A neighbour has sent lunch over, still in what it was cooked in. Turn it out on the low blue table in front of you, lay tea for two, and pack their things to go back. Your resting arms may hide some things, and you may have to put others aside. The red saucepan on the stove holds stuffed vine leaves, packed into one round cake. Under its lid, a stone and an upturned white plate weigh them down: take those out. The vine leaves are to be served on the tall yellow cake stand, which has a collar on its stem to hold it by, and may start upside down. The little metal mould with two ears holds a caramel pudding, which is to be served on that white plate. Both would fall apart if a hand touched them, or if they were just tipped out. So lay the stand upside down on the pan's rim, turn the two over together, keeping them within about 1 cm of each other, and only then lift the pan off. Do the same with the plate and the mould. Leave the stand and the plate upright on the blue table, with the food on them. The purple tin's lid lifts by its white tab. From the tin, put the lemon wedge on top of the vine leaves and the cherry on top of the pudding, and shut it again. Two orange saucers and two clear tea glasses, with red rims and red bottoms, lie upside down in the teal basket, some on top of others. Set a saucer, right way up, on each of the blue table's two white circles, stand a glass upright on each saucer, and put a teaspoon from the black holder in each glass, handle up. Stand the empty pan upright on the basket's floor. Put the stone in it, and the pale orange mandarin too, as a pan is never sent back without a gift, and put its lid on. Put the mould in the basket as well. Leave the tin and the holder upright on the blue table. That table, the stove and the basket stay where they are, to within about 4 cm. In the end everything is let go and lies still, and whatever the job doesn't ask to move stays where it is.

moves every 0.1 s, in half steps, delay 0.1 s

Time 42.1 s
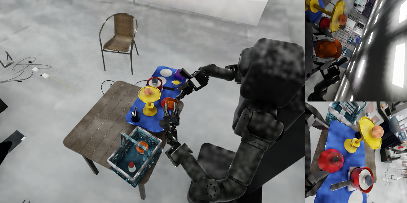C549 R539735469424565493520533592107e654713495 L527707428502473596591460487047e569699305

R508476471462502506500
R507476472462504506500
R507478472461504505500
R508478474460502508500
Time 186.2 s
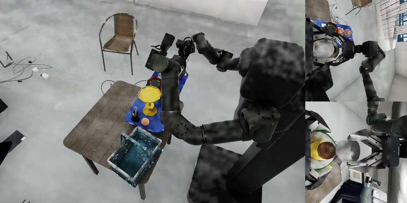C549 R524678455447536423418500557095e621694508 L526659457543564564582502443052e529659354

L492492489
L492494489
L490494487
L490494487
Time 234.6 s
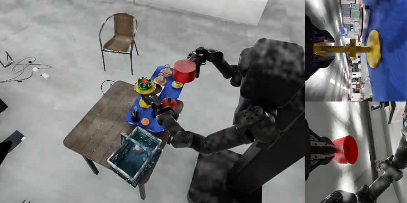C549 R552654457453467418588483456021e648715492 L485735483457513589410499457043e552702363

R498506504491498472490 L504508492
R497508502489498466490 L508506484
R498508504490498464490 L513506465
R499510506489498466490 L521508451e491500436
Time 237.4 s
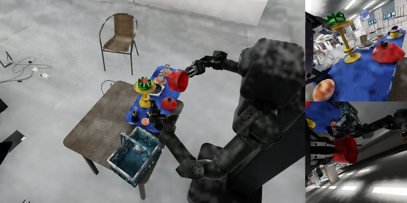C549 R549684466419508442467412535021e675705498 L493738449465536587482588456082e557705329

R500540500475512474490 L504516482506488462500
R500540497475512474490 L502514483505486464500
R499540496473512475490 L502514483505486464500
R499542496472512476490 L505512486506486465500
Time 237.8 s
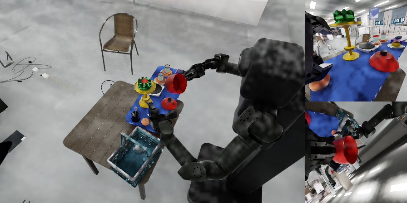C549 R548694467415514449455430556021e678707493 L493740445467542585513591461082e559707329

R498544494473512478490 L502514483506486465500
R495542494475514477490 L505514484506486465500
R493542490473514478490 L502514483506484465500
R493542488473514478490 L503512485505484464500
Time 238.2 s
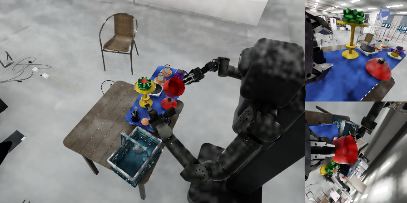C549 R548702467413519454451448570021e679710489 L493741442469545583536587466082e562709329

R492546486473514478490 L503512485503484465500
R491544484473514481490 L503512485505484466500
R489544483473516481490 L504514482505482466500
R487546483473518481490 L501516479505482466500e514506495
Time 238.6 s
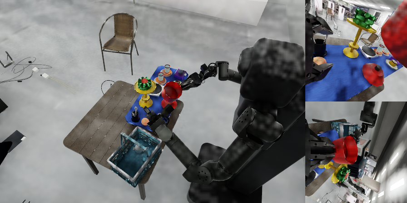C549 R546714465412526460454475585021e677714481 L493742439471551581563574476082e565711329

R486546478471516482490 L501514479505482466500e511506494
R485548477471516482490 L499516476503482468500
R487540483476516485490 L501514482503484475500
R491528484479514489490e488512474 L503512488503488480500
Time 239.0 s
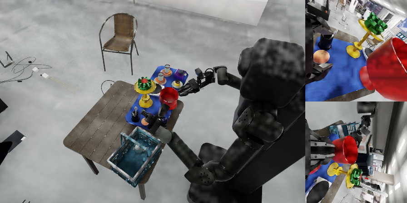C549 R544724461411530466464498593021e674719472 L492744435472555579579559487082e567712329

R492524486480514487490e488508481 L503512490501490482500
R492526489482512486490 L500510487502490483500
R485536481488508494490 L501512484503486478500
R481548479494504499490 L500516480503482470500
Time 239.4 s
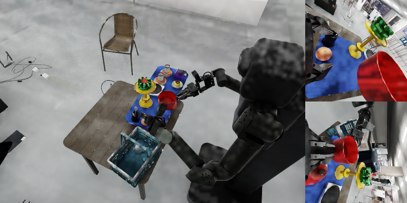C549 R542729459411533470472511595021e672720468 L492745433473557577586550493082e569713330

R485560474e500498507 L500514480503480468500
R485562474e498498517 L499514478503478468500
R486560475 L500512480503480470500
R486556475 L501512482502482473500
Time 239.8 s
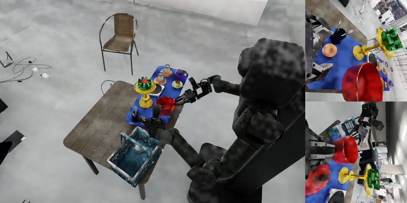C549 R539741454411533470473513595021e671721467 L491747428475562574596527509082e570715333

R487548480 L499512483503482475500
R489540483e490500513 L499512483502482476500
R491520492e493498523 L500510490502490486500
R495520496 L501508492502490486500
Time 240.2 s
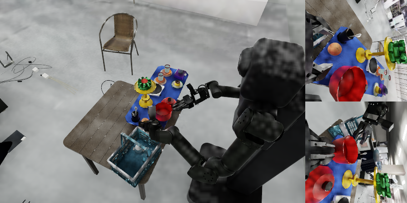C549 R537749451411533470473514595021e669721467 L490749425477565573597513519082e571716335

R495520496 L500510487501486482500
R499518498 L498506491502490486500
R498512497 L498502497501494492500e494496499
R496512498e493498518 L499506496500494493500e495496496
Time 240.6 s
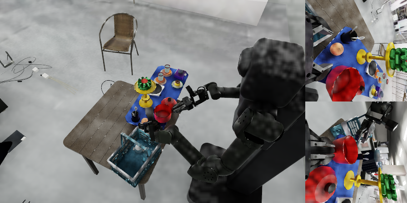C549 R536753451411534470473513595021e669721469 L490750423478566572596503527082e571716336

R498510497e496496521 L501506494
R497510500 L502506499
R496510498 L502506499
R497512500 L502508499
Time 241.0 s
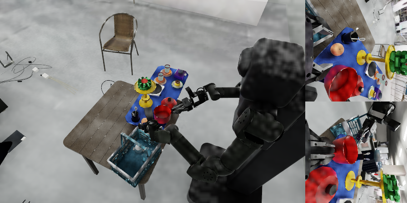C549 R536756450411534470473513595021e668721471 L490750423478567571596502528082e570716336

R499508498 L502506499
R498508497 L502506499
R498504497e496498511 L502506499
Re497498512 L502506499
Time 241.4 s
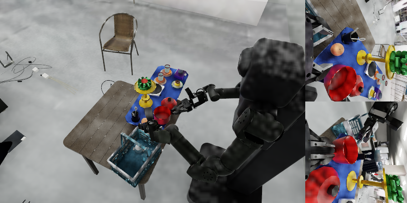C549 R535757450411533470473513595021e667721471 L490750423478567571596502528082e570716336

L502506499
L502506499
L502504499
L502504499
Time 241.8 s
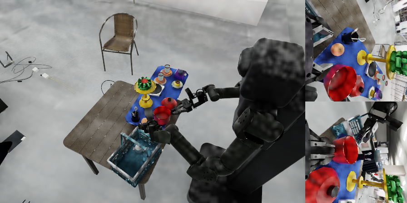C549 R535757450411533470473513595021e667721472 L490750423478567571596502528082e570716336

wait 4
R500504500
R500506500
R500510500
R501512502
